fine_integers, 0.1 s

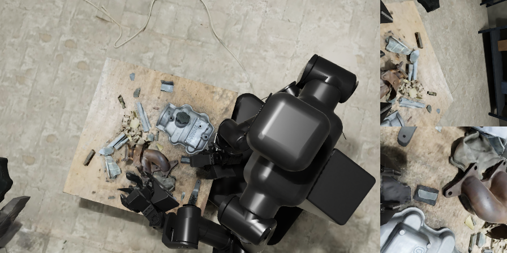R 175 144 44, 37 29 -88, 61 -79 0, 40. L 356 341 273, 78 -19 -59, -25 -97 -2, 105. Camera 224 165 1472, 5 -9 -100, -86 -52 0
17488,14438,4414,-27498,-9295,-6852,3987,35629,34139,27338,26943,-3605,13653,10460

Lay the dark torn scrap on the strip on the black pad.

17445,14322,4342,-27516,-9345,-6884,0,35629,34139,27338,26943,-3605,13653,10460
